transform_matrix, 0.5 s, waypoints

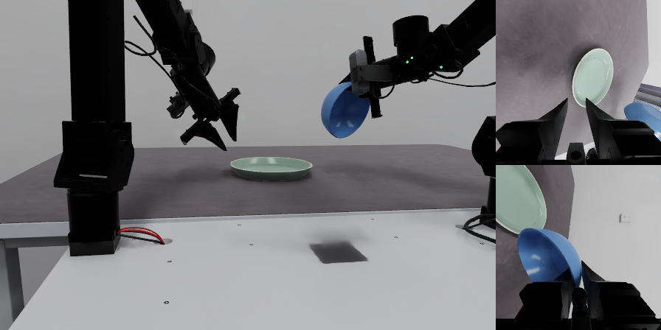R 359 -177 215, 87 44 -21, 18 10 98, 9. L 335 95 90, 32 -49 -81, 42 -69 59, 32. Camera -495 183 196, 97 -15 -19, -16 -99 1
right matrix: -0.449 0.183 0.875 0.359 0.893 0.096 0.439 -0.177 -0.004 0.978 -0.207 0.215; gripper: 0.009
left matrix: 0.848 0.419 0.325 0.335 0.529 -0.695 -0.487 0.095 0.022 0.585 -0.811 0.090; gripper: 0.032

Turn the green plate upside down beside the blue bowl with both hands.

right matrix: -0.449 0.183 0.874 0.360 0.893 0.097 0.438 -0.177 -0.005 0.978 -0.208 0.215; gripper: 0.000
left matrix: 0.848 0.428 0.311 0.355 0.529 -0.689 -0.495 0.062 0.002 0.585 -0.811 0.025
